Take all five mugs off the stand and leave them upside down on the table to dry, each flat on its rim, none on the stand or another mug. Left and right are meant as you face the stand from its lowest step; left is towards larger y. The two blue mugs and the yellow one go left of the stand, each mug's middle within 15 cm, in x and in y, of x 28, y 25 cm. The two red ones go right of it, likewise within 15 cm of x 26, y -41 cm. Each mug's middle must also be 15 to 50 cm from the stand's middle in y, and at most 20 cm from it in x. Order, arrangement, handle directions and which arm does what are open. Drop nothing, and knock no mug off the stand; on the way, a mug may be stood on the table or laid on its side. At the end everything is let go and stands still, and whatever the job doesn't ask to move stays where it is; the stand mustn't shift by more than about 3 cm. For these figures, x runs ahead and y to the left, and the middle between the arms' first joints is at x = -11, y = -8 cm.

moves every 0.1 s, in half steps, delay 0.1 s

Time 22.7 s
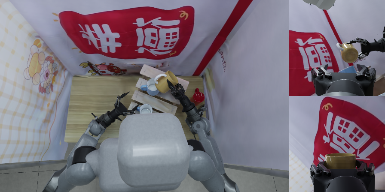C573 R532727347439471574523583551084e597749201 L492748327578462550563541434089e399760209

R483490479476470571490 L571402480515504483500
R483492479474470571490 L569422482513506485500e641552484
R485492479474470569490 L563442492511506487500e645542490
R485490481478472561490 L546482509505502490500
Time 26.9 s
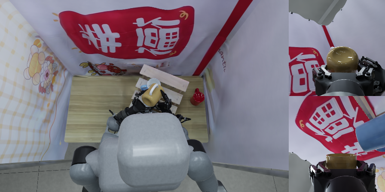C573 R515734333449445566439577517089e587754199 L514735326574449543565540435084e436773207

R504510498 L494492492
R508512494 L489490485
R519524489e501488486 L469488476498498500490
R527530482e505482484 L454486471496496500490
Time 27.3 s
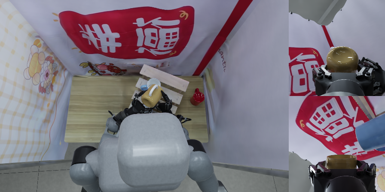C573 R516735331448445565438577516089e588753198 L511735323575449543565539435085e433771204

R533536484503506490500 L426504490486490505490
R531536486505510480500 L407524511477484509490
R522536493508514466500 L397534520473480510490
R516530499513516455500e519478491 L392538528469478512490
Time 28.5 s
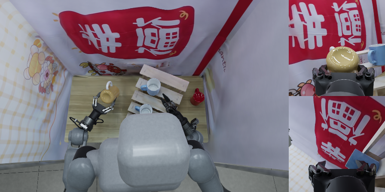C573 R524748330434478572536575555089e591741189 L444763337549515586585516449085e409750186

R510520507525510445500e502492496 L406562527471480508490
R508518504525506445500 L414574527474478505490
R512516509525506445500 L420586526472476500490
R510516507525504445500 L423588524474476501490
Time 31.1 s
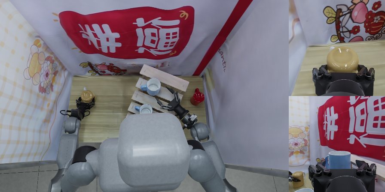C573 R522755337432506573574500568089e596743195 L403822349512560579599501485085e398759205

L504504496
L502504496
L502504496
R492500508 L504504496498500500514
R485500515 L504502496498500500506
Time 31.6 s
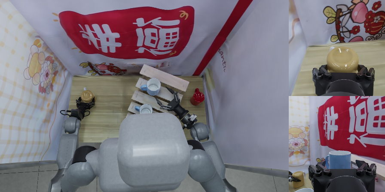C573 R521756338432506574574500568089e596745196 L403822349512560579599501485086e398758205

R475496525 L504500496
R468496532 L504500496
R464494536 L502492492
R464494538 L501482490
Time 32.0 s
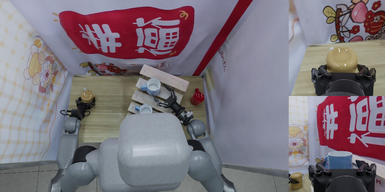C573 R514756344433506574574500568089e596751202 L403821348512560579599500485089e397757204

R470494528 L499460480e477470477
R479494521 L498442472e474458466
R489498511500500502474 L506434466506508508500
R496498504500502502474 L516432467511514515500
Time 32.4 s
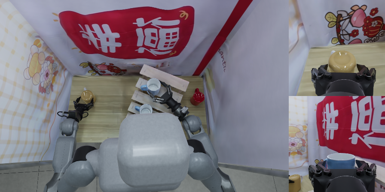C573 R511755348432506574574500568081e595755207 L402809342512558580598505482089e393749197

R500500500500502500482 L538440464520528527500
R500500500500500500486 L552444467528540542500e464422460
R500496498500500500486 L562456461529546546500e460420468
R498490498500500500486 L566456462531548548500
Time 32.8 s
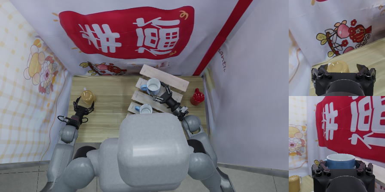C573 R511755348433506574574500567079e594756207 L409798337518546587586535463089e389738191

R496478494 L564460460531548550500
R496466492 L564456464533548550500
R491454485498496506490 L560456465533548548500
R485450481493494510490 L560456465533548548500
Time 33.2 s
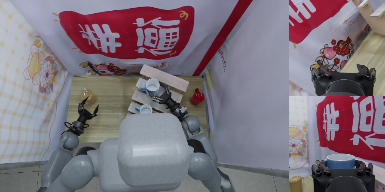C573 R509752346432507573573504568079e595755207 L421789331535533588549573453089e384726188

R474452470489488515490e496500498 L558454465533546550500
R464456464485484521490 L560454465533546550500
R458466462477480525490 L560450467539544546500
R450472457470476528490 L560450467544540543500
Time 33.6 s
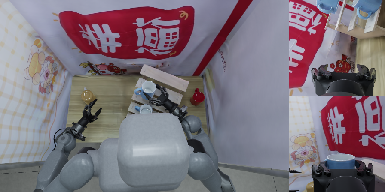C573 R501746338422507563562525574079e595756207 L432779325553526580501595468089e382720186

R448476457470474528490 L560450465550534537500
R444480455468472528490 L562448465556532533500
R448486459466472526490 L562452465558530531500
R452486463468474526490 L560448467560530529500
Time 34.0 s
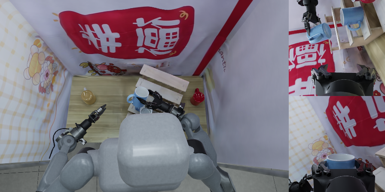C573 R491744330411504545540555573079e596758212 L444767320567511573471595512089e383721185

R462486472475480521490e530500540 L560450467560530529500
R467488476481484517490e540492540 L560452467560530529500
R477496479489486509490 L560454469557530527500
R487496487492492506490 L562454473555528527500
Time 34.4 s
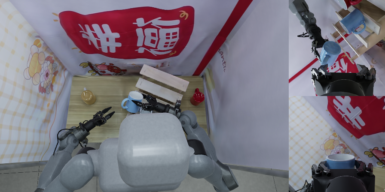C573 R485743325406500533524570567079e600758218 L457755313582498558460570559089e381723189

R492490494496496504490e525488519 L561464489537520518500
R496488498e531482520 L558476503522512509500
R496494494 L544488506512506505500
R498492496 L530492506
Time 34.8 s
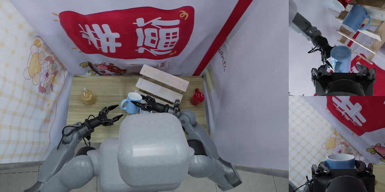C573 R484743325405500532522572566079e603757221 L468750313587496549460553575089e377726195

R498490498 L514496503
R500490498e510494505 L506498500
R500490498e510494505
R498492498
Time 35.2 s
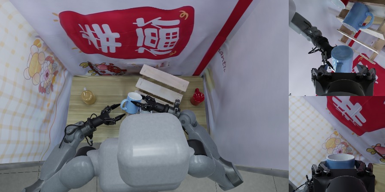C573 R484743325405500532522572566079e604756222 L470749314587496549461553575089e377728197

R498492498
R498490498
R498490498
R498490498
R498490498
R498490498
R498492498
R498494498
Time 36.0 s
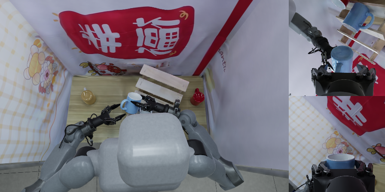C573 R484742324405499532522572566079e605756222 L470749314587496549461553575089e377728197

R500496500
hold
hold
hold
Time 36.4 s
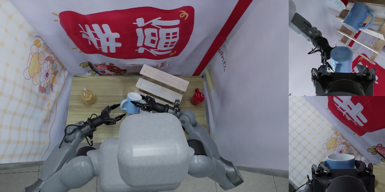C573 R484742324405499532521572567079e605756222 L470749314587496549461553575089e377728198

hold
L512498505
L524498509
L537496514
L545496521
Re512492507 L549494523
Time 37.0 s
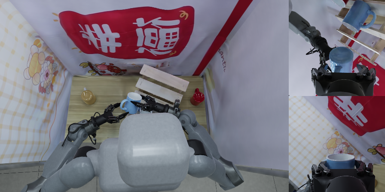C573 R484742324405499532521572566079e605755222 L476749317587496549460553575089e376733201

Re514490507 L551494523
R498506496 L541494516
R498504498 L529496512e534548500
R498504498 L516498507500500500475e539540486
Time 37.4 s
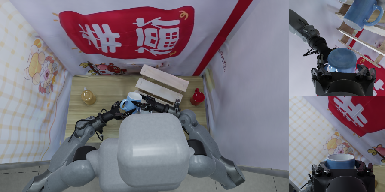C573 R484741325405498532521571567079e606755223 L485749321588497548461553575089e378740206

R498504498 L504496504500498498475
R498504498 L500496502500500498483
R498504498 L500496500500500498486
R498506498500500500514 L498494500500500500486
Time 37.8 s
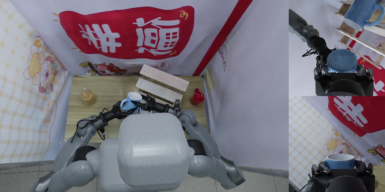C573 R484741325405498532521571567079e606755223 L485749321587497549460553575078e382744205

R498508498500500500512 L498492500500500500486
R500508498500500500510 L500492500e519512489
R502508500 L500492500e519514489
R504508500 L496498494
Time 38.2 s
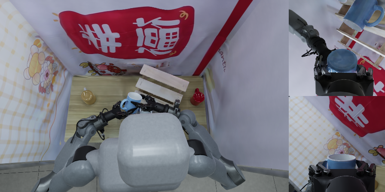C573 R484741324405497532521571568089e606754223 L485749321587497549460554574078e383744203

R508508498 L495506488
R518506499 L485520481494496496490
R530504500 L475530477488494491490e525484451
R542504500e531460488 L463534490467486480490e535486442
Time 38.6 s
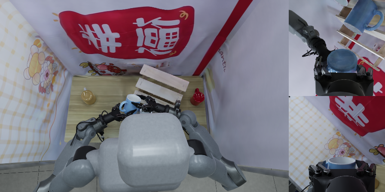C573 R486741323405497531520572567089e608752221 L483753317586496550461557572078e386743198

R548506499502502496500e535452484 L451536509449478473490
R550520493508504492500 L447532517442474469490
R550530493513508491500 L445530521436472464490
R549548491517512489500 L445526521436474464490
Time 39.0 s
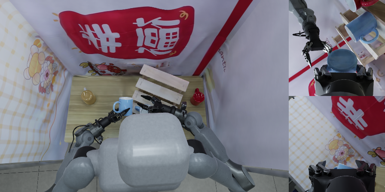C573 R495742321406496533522567571089e612745216 L471763320575504566468590531078e393740188

R549558489523514489500 L447522521436474464490
R549570485525514487500 L447522523438472464490
R549574485527514486500 L449520521438472464490e482476497
R547574485525512481500 L447520521438474466490e461474512
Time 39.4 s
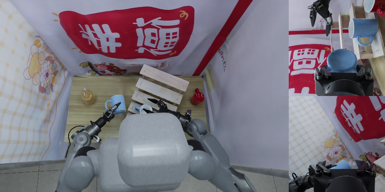C573 R503753317408495540533548581089e610739206 L460771324563520575495597478078e397738183

R547574483523510475500 L449522521438476466490
R547570479522506469500 L448526525440472465490
R549570477518502465500 L450530525442470465490
R547568477516500463500 L454546525448462461490
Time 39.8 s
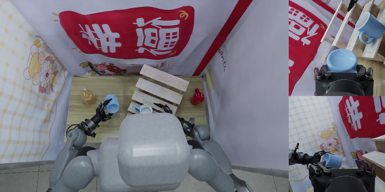C573 R511768311410508543544522587089e609733199 L449781327555542573533569436078e393738187

R547566477516500463500 L454560527452456461490
R537556484514500467500 L459574522452454457490
R527552490512502471500 L458574526456452457490
R510536499509502480500 L461580524456452459490
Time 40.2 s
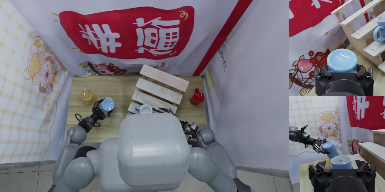C573 R516779307413523544546503589089e609729197 L441797330544553573571529436078e399747190

R500528504505502486500 L463578524458452460490
R489518509502500492500 L471580520470464470490
R481510509 L479582517479476481490e521534523
R485508509 L488576507489488489490e505518518
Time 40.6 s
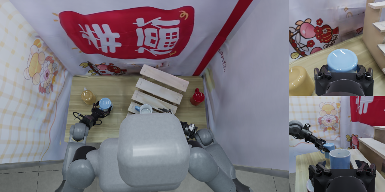C573 R514781309414526544546500589089e609730196 L437811332538560570587502451078e406755194

R492508506 L496566502
R498506504 L498548502
R502506502 L500534502
R504506500 L498518504
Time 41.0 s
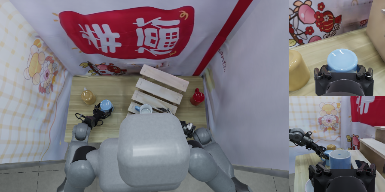C573 R513781309414526544546500589089e608732197 L437822333538560570588500452078e406758196

R502506500 L500512502
R502506500 L498512498
R502506500 L498510496
R504506500 L496510496
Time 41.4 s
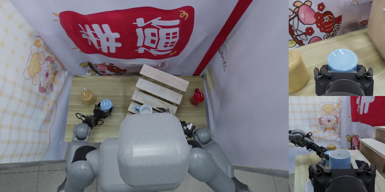C573 R513782309414526544546500589089e608732197 L437822333539559571587501451078e407758196

R504506500 L496510496
R502504500 L496510496
L496510496
L496510496
L498510496
L498510496
L498510496
L496510496
L496510496
L498510494
R490504503 L498508494498498500514
R479506509 L496504494498498500512
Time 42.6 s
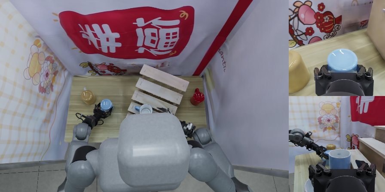C573 R513783310415527544546500589089e608733198 L437822333538560571588501452079e407758196

R465504516 L498502496498500500510
R457504522
R452504525 L496486498
R452504525 L494476494
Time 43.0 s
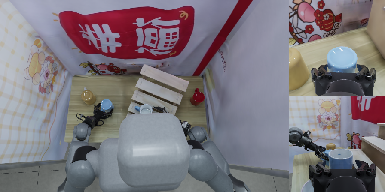C573 R505785313415528544546500589089e606739201 L437822332538560570588500452089e407757195

R463502522 L489454485
R471500516e470538502 L487436477
R485498509502500502475e470526492 L490428473510506507500
R494494506502502502475 L498428470517512513500
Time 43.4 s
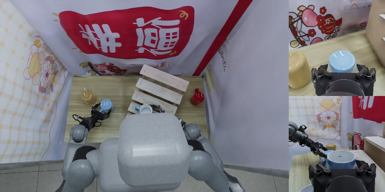C573 R499786316414527544546500589083e603745203 L435812328539559571587502451089e404751190

R498498504500502500482 L510436467531526526500
R500498502500500500486 L520440465544538537500e468426458
R498492500500500500486 L526448461548542539500e468426464
R498486498500500500486e481506485 L528450460548544541500
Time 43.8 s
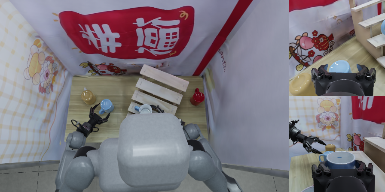C573 R499786316415527545546500589078e601746202 L437800322544547576568539437089e400739182

R492468492500500502490e479502479 L526452461550542541500
R494450496500502504490 L526450463550542541500
R486422495495498514490 L526452463548542541500
R482408495487496519490 L526450463550544541500
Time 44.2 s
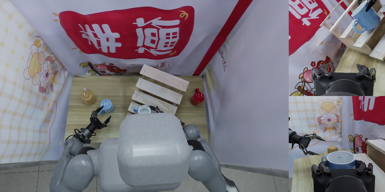C573 R496778313413525542545507589078e599746200 L442790315556534575528578443089e398730178

R478406501476492529490 L526448467554542539500e486474497
R474406507472490536490 L526448473554538537500e480478503
R473424512466488538490 L530452474556538535500
R473440512460484540490 L531448478560538533500
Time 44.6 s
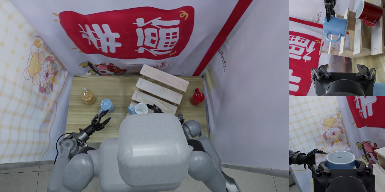C573 R491762313406513531534539586078e599750205 L448779310570523567489597479089e395726178

R469456510458482542490e475558555 L529448484560536531500e450482527
R469464508458480542490e473554553 L529446484560536531500e415456543
R473470509464484536490 L536452474558540531500
R479474509470486530490 L533450478558538531500
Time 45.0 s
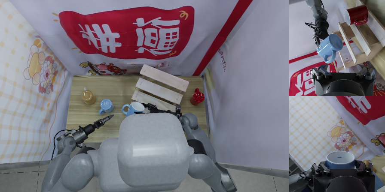C573 R486757315402494518509571570078e596759214 L454767307583514554466590529089e387724183

R486478505481490523490 L533450484558536531500e450480541
R490482505489494515490e509506525 L537452486556534529500e449480545
R494486502496498508490e521494519 L544470493539524520500
R498492498 L548484503523516511500
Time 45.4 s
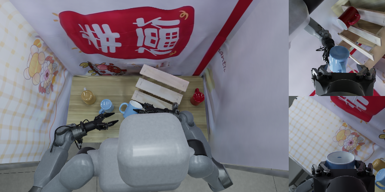C573 R484755316402485515498578562078e595762219 L463758305591515539461562568089e378722192

R500490498 L540494504510508505500
R498488498 L528498506
R498490498 L516500503
R500490498e510496507 L506498500
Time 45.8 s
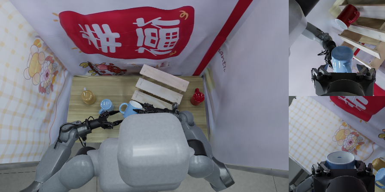C573 R484755316402486515498578562078e596762220 L468758306592515537462560570089e376723195

R500488498e510496507
R498490498
R498488498
R498488498
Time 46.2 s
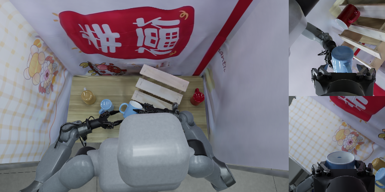C573 R484755315402486515498579562078e597761220 L468758306592515537462560571089e376724196

R500488500
R500488500
R500488500
R500488500
R500488498
R498490498
R498494500
R500496500
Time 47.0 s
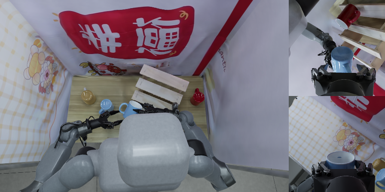C573 R484754315402485514497578562078e597761220 L468758306592515537462560571089e376724196

R500496500
R500496500
R500496500
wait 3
L512502505
L524504509
L539504512
L547506517
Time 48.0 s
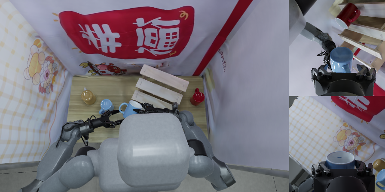C573 R484754315402485514497578562078e597761221 L473759309592515537462560571089e375727200

L553506515
Re510496507 L553508515
Re512496507 L543504510
R498504498 L532502508
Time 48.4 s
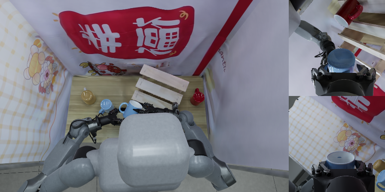C573 R485753316402484514497578563078e598761221 L482760312592515537462559571089e375733204

L516502505500500498475
L506500500500500498475
L500502500498500500483
L502502500498500500487
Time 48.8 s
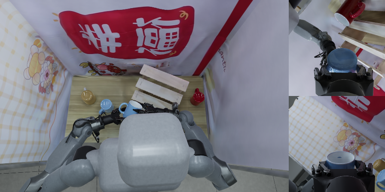C573 R484754315402484514497578563078e599761221 L484760312592514537462560571078e375735206

R500504500500500500514 L502500500498500500487
R500506500500500500512 L500498500500500500487
R500506500500498500510 Le510510493
R500508500 L502496500e510510493
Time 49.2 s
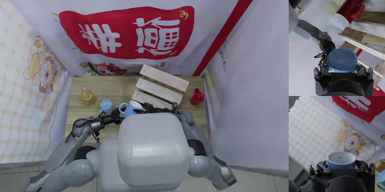C573 R484753315402483514496577563088e599760221 L484761312592515537462559571078e376735206

R512508501 L496500494
R524510501 L493506488
R550512507502504496500 L479516479494496496490
R571510512504506492500 L465524474488492491490
